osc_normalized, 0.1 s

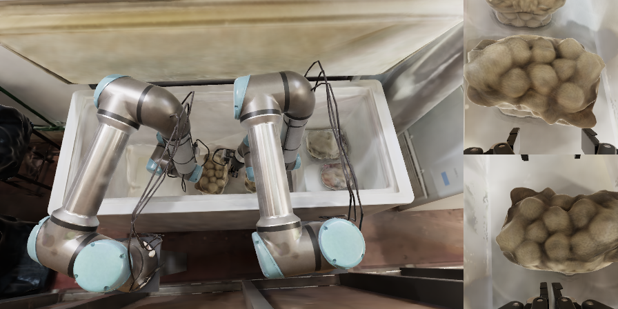R 396 -44 237, -11 33 -94, 97 -16 -17, 7. L 435 142 232, -17 -23 -96, -98 16 14, 67. Camera -16 -27 1529, 36 -2 -93, -9 -100 -1

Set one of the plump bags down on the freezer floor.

[0.000, 0.005, -0.029, 0.000, 0.000, 0.000, 0.84, 0.003, -0.003, -0.030, 0.000, 0.000, 0.000, -0.54]
